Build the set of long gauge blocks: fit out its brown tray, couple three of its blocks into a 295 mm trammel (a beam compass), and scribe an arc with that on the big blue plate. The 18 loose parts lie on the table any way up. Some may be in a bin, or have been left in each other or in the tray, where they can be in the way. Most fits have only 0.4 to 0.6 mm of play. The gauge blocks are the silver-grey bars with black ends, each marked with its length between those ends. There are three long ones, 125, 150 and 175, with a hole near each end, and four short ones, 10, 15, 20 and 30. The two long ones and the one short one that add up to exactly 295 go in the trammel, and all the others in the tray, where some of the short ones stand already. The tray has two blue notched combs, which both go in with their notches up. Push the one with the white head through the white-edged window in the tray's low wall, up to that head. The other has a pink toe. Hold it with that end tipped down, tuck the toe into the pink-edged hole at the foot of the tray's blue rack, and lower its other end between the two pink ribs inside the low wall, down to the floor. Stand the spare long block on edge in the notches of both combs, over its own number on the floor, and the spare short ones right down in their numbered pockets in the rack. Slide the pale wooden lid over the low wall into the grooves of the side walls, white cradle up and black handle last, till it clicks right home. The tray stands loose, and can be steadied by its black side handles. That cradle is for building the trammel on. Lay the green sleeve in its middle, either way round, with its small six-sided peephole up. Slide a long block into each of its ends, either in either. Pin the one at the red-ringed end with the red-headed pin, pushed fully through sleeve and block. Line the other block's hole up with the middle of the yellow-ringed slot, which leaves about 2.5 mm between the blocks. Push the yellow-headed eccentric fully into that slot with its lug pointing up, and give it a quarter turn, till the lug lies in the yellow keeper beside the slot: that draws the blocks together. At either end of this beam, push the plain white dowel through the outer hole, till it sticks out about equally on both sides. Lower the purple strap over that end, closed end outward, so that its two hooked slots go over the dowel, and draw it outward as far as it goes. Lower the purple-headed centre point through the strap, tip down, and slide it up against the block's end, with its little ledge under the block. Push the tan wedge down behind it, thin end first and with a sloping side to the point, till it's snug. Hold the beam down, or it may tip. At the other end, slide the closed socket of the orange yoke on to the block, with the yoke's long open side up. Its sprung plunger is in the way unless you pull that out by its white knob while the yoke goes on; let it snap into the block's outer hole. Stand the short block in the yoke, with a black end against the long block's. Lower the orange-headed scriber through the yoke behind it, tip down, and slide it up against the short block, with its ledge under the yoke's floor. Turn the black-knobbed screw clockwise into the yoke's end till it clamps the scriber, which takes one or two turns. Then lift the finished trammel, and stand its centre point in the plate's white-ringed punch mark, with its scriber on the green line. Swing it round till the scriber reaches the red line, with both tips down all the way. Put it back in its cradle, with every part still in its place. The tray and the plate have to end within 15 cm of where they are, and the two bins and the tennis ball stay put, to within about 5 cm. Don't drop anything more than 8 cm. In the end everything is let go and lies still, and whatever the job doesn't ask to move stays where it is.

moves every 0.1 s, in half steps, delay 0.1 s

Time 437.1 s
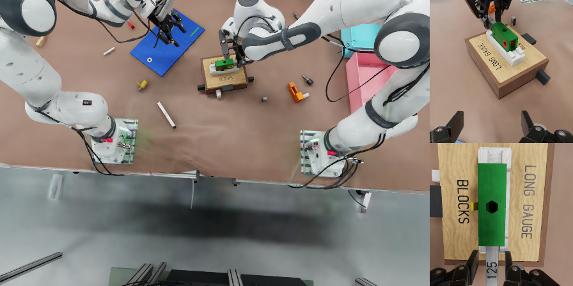C577 R535732399502600500480500598034e619604340 L468721421564573475464500407073e389599349

R506500502
R506500502
R506500500
R506500500
R504500498
R504500496
R504500496
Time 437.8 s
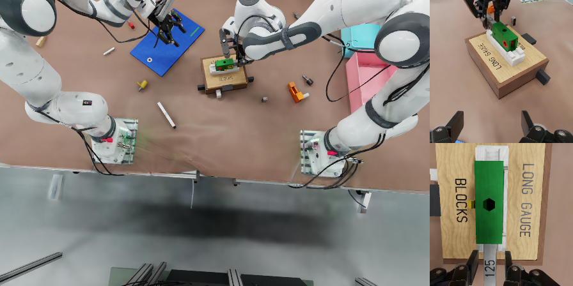C577 R535732399502600500481500598034e620604340 L468721421564573475464500407073e389599349

R502500496
R502498496
R502498498
R502498498
R502496498
R502496498
R502496498
R502496498
R502496500
R502496500
hold
R530494504497500514500
R557492509494500528500
